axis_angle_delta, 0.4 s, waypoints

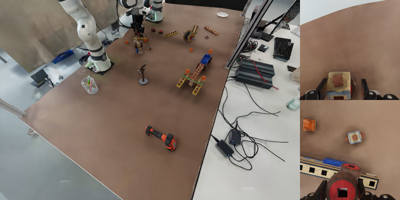R 169 -143 163, 0 0 -100, 87 -49 0, 52. L -57 111 44, -13 6 -99, 20 98 3, 55. Camera 821 -1087 765, -29 48 -83, 87 49 -2

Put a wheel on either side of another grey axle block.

right position: 0.0 0.0 0.0; gripper: 1.2
left position: 0.0 -0.6 0.2; rotation: -0.62 0.53 0.58 0.3; gripper: 5.4
